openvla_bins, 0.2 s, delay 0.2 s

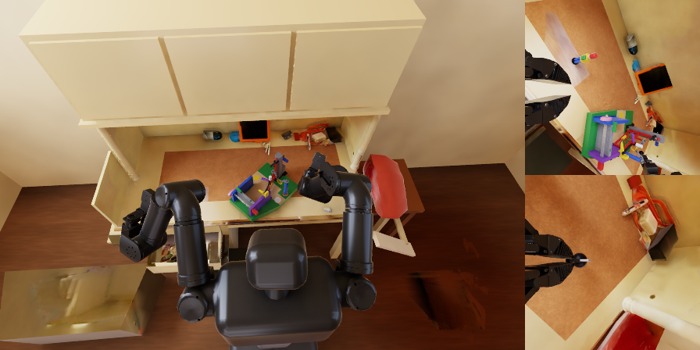R 280 5 1418, 38 -9 92, 85 44 -31, 5. L -351 121 1184, 46 -25 85, 83 45 -32, 16. Camera 1249, -1 -55 -83

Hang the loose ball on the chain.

128 127 128 128 128 128 0 128 128 128 128 128 128 47
